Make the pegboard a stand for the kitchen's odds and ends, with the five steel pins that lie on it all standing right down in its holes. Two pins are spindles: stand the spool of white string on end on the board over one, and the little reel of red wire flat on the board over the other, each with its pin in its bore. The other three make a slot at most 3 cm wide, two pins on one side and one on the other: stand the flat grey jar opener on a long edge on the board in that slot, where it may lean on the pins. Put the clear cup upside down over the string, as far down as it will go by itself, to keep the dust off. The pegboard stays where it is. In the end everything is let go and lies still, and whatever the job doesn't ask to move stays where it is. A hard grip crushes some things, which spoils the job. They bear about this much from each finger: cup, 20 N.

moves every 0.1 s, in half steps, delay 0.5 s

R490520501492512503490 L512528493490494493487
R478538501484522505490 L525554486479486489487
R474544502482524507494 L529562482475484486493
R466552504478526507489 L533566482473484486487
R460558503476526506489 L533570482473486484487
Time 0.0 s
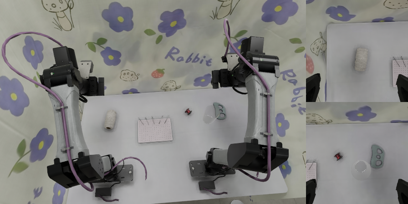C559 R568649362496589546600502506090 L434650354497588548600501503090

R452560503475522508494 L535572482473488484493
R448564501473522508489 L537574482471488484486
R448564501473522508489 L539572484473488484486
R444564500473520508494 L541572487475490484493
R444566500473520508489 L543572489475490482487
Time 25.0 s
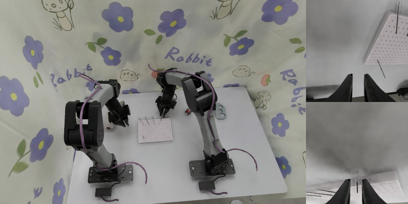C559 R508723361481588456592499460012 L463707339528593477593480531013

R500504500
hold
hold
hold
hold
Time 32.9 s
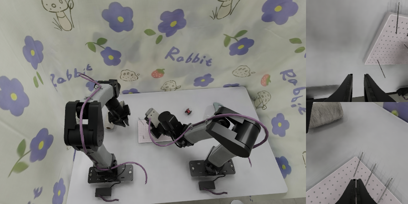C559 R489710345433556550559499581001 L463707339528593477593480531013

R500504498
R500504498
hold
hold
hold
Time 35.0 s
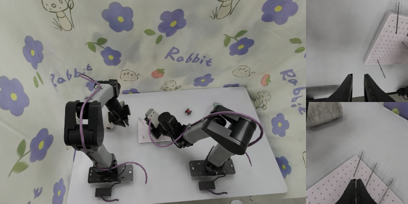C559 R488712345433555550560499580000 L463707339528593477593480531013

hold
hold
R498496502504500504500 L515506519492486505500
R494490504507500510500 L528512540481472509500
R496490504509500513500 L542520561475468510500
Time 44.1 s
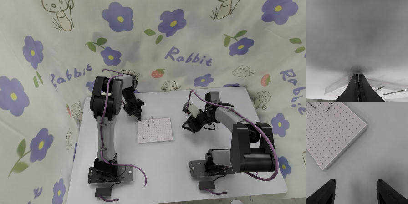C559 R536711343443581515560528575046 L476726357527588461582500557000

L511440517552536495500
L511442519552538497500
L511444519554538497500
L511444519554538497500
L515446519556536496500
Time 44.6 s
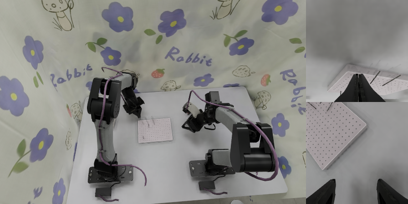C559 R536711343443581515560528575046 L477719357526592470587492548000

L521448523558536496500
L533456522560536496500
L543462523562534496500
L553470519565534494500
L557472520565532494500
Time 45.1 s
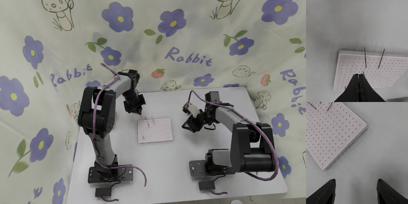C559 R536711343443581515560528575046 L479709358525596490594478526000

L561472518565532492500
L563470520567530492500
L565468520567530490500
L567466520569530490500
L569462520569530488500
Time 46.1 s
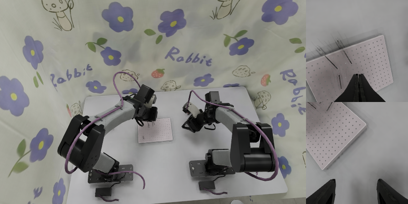C559 R536711343443581515560528575046 L498705349535590527592473472000

L565446516572530476500
L563446516574530475500
L553454511570528474500
L547458511566526474500
L535464510554518477500
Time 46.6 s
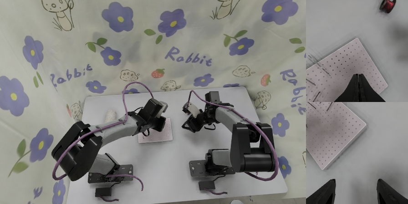C559 R536711343443581515560528575046 L509707344545579541582481446000

L525466512543514481500
L523460513537510482500
L521456515533506482500
L517460511527504486500
L513466509521502487500
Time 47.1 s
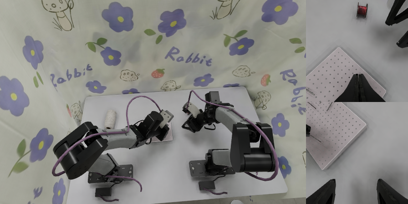C559 R536711343443581515560528575046 L514711340557566549569493428000

L509470509519502489500
L506476506517502491500
L504480504514502493500
L508476506515500491500
L508476506515500491500
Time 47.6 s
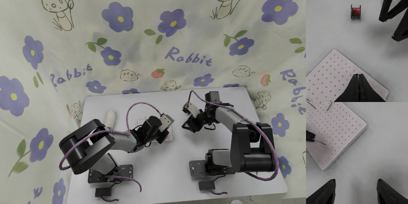C559 R536711343443581515560528575046 L515712339561561551566497425000

L508476506515500491500
L506476506515500491500
L506476506515500491500
L506476506514500493500
L507478508512500493500
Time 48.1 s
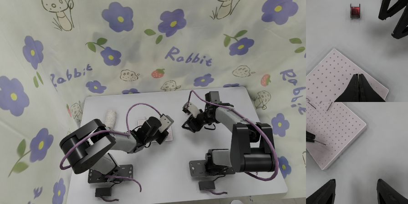C559 R536711343443581515560528575046 L514712339561561551565498424000

L507478508510500493500
L507478508508500493500
L508482506506500494500
L506486504
L504490502
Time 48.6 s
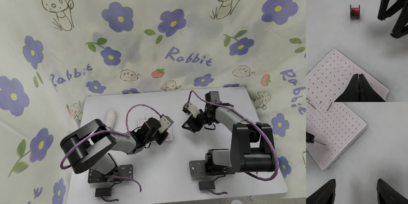C559 R536711343443581515560528575046 L514712339562559552565499424000

L502494502
L502494502
hold
hold
hold
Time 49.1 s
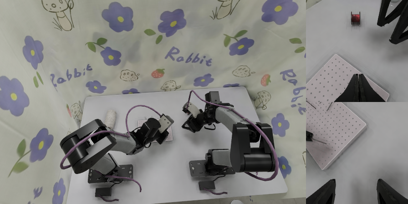C559 R536711343443581515560528575046 L515710340563556554565500424000

hold
hold
L500504500500500500490
L500506500
L500508500500502502500
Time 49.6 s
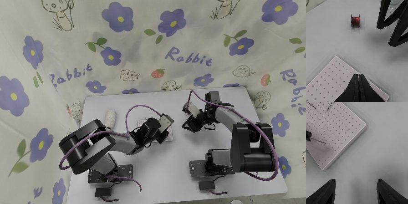C559 R536711343443581515560528575046 L515709340563555555565500424000

L498510498
L498514498
L496518498500502502500
L496518498
L494516498
L496512496
L496512496
L496514494
L494514496
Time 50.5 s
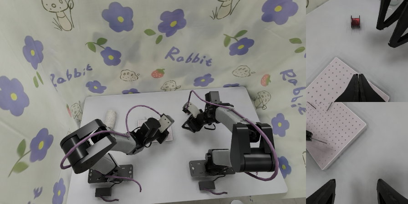C559 R536711343443581515560528575046 L515710340564554555565501424000

L494512496
L498508496
hold
hold
hold
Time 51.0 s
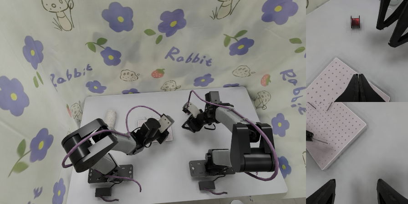C559 R536711343443581515560528575046 L515710340564554555565502424000

hold
L500502500502500502500
hold
L498502502504502504500
L498502502
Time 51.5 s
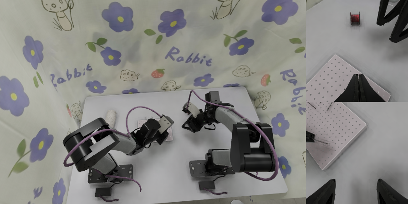C559 R536711343443581515560528575046 L515711340564555554564502423000

L500502502
L500504502
L500504502
L500504502
L500504502
L500504502
L498506502
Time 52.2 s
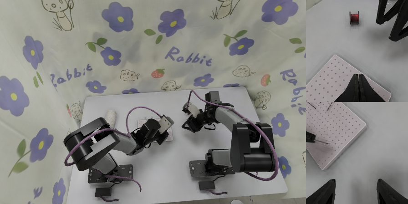C559 R536711343443581515560528575046 L515712340563555554563503423000

L500506502
L500504502
L500504502
hold
hold
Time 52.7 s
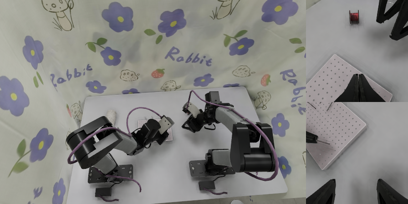C559 R536711343443581515560528575046 L515713340563555554563503423000

hold
hold
L502492504504500494500
L506486504507500488500
L506486504507500486500
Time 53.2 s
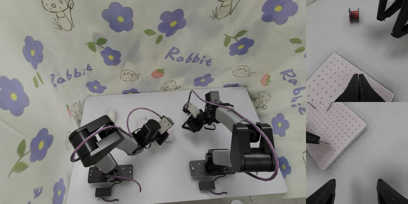C559 R536711343443581515560528575046 L515714340563555554563503423000

L506486502507500486500
L504490502507500486500
L502492502505500486500
L502496502503500490500
L500496502501500492500
L498500500498500496514
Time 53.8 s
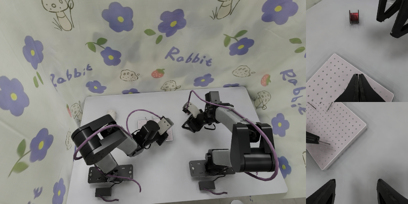C559 R536711343443581515560528575046 L515714340565552555563504423000

L498502500498500498513
L500502500498500498509
hold
hold
L500500498
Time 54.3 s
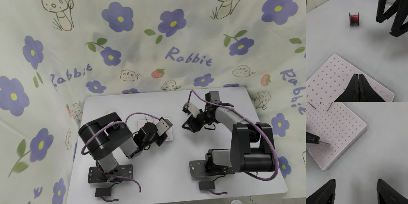C559 R536711343443581515560528575046 L515714339567549556563503423003

L500502496
L500502496496498500500
L501504492494498502500
L499504488492498505500
L491504483485496511500
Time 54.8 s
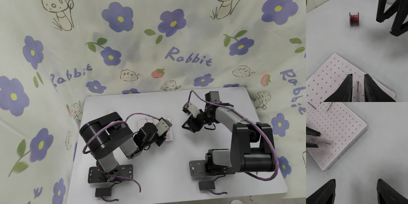C559 R536711343443581515560528575046 L515714339567548557563503423013

L487502479479494515500
L485494485471486516500
L483492487465480520500
L481484489459474519500
L477482485455470519500
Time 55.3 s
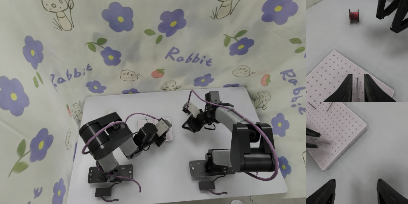C559 R536711343443581515560528575046 L514715338566551555563502423013

L475484486453470519500
L473484486451470517500
L470490494451470517500
L466494498451470513500
L460504503451470513500
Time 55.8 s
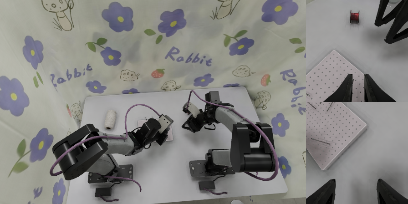C559 R536711343443581515560528575046 L514707338560561552570492429013

L456516505449472513500
L454524503447472515500
L456520503449472515500
L458516501449472513500
L458514501449472513500
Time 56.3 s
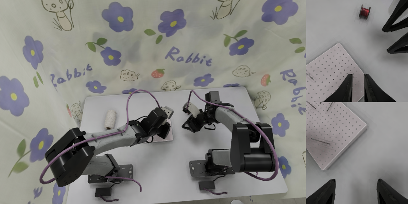C559 R536711343443581515560528575046 L512702340548575545582480446013

L456516501447472513500
L454516499447472513500
L454514497447474513500
L454512495447474513500
L456510493447472513500
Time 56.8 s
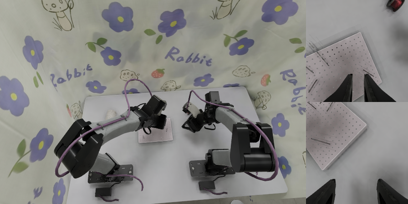C559 R536711343443581515560528575046 L505706345535589529591474469013

L456510491445472513500
L457508489445472515500
L457508489443472514500
L457506487443472514500
L455504485441470512500
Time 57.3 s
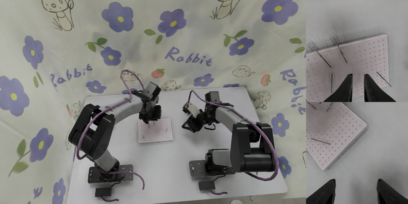C559 R536711343443581515560528575046 L497709351526596509596474494013

L457504483443470512500
L461504480443470512500
L474496472455480511500
L482498469457482509500
L486498467457482509500
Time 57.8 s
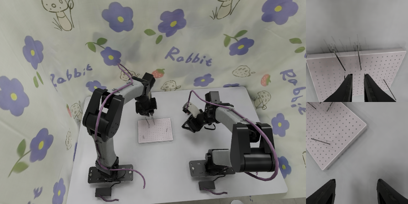C559 R536711343443581515560528575046 L491713357521597488597481517013

L488500473459480509500
L488502473465484508500
L490498471470488506500
L492496473474490506500
L493496478476490506500
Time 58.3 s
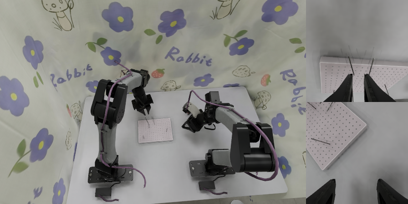C559 R536711343443581515560528575046 L487716360520594472594490533013

L493498478476492506500
L492492475478494505500
L492488471480494505500
L492484469482494505500
L492484469482496505500
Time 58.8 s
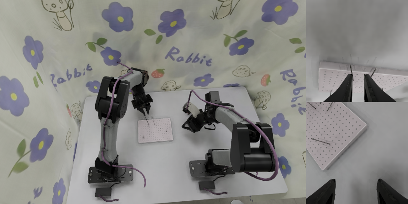C559 R536711343443581515560528575046 L486720361521591465592494539013

L492484469482496505500
L492484469482496505500
L492484471484496505500
L494488476486498505500
L495492480488498503500
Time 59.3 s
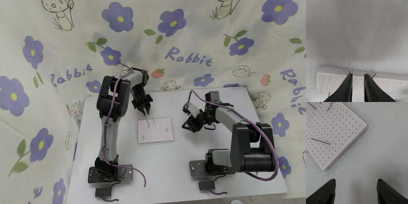C559 R536711343443581515560528575046 L486721362521591464591495541013

L497494488492500501500
L499498492
L498500496
hold
hold
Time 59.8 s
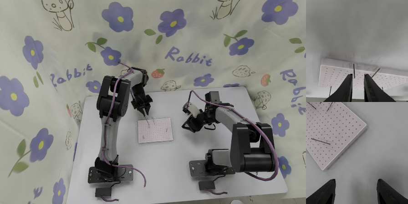C559 R536711343443581515560528575046 L486719359520589459591499542013

hold
L500510504
L501518508504500498500
L502524506
L501526508
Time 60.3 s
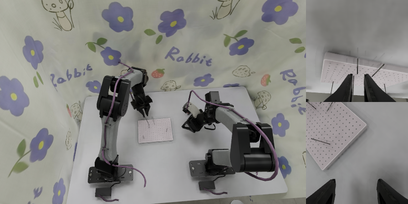C559 R536711343443581515560528575046 L485719358520588457590501543013

L502522504
L500524500
L500524498
L500522498
L498522496
L498524494498500500500
L498520494
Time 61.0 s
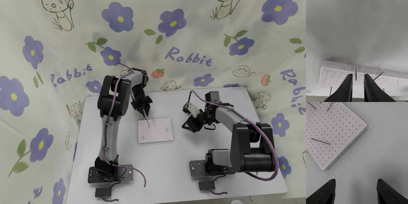C559 R536711343443581515560528575046 L485722359520588458590500543013

L498516496
L500508498
L500506500
L500506500
L500506500
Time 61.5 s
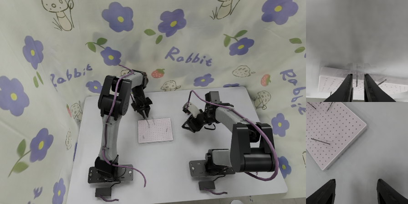C559 R536711343443581515560528575046 L485725358520588457590501543013

L500506498
L500504498
hold
hold
hold
hold
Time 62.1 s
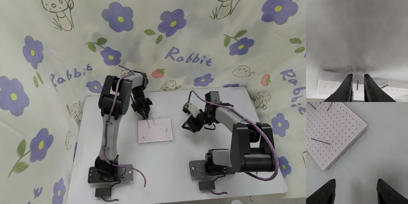C559 R536711343443581515560528575046 L485726358520588457590501543013

hold
L500498500500500500495
L500498500500500500495
L500498500500500500495
L500498500500500500495
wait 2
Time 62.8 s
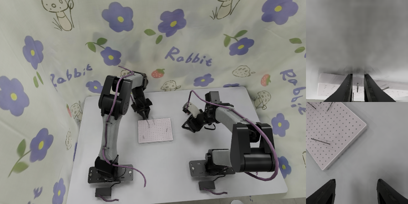C559 R536711343443581515560528575046 L485726358520588457590500543010

hold
hold
L500488500506504500500
L500476502510508499500
L504464506520516495500
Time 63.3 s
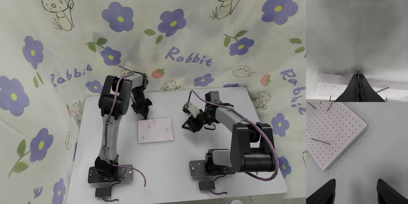C559 R536711343443581515560528575046 L485726358520588457590500543000

L507450514532522494500
L509440521543528493500
L513438523551532491500
L517440521553536491500
L517442519553538491500
L517442523555538493500
L517442523555536491500
L523446521557534492500
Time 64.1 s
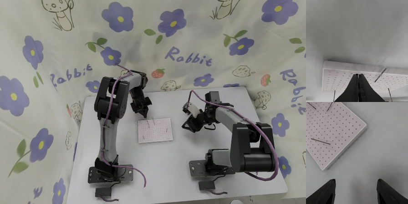C559 R536711343443581515560528575046 L485719358521592467594491534000

L527448520559534492500
L537456514559534492500
L543460513561532490500
L550466509561532488500
L552466505563530488500
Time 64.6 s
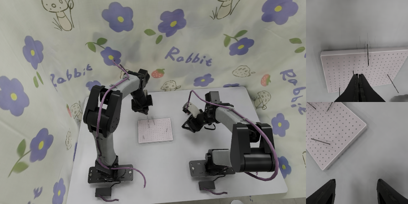C559 R536711343443581515560528575046 L488708357523597491597477508000

L556466506563530488500
L558462506565530486500
L558460508565530486500
L558458506565528484500
L562456506565528484500
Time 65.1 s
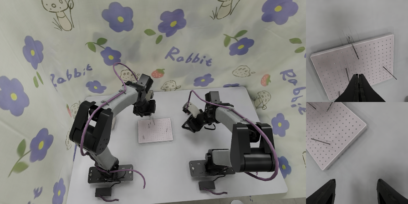C559 R536711343443581515560528575046 L493704351528595509595473485000

L562452506565528482500
L564450506565528480500
L564448506567526478500
L562452506566526476500
L562452508566526474500
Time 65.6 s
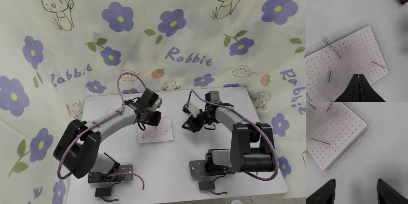C559 R536711343443581515560528575046 L501703343538588527587475458000

L557458512564524472500
L555460513564524470500
L547468513558520470500
L541472515554518471500
L539462518544512475500
